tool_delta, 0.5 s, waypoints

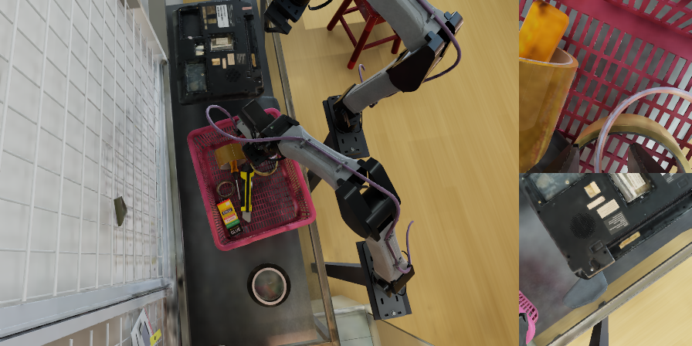R 43 618 570, -43 88 21, 46 1 89, 90. L -13 877 307, -26 96 12, 74 12 66, 24. Camera 928, 0 96 27, 100 0 0

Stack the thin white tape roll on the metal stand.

R500500500500500500501 L496500505499500500501
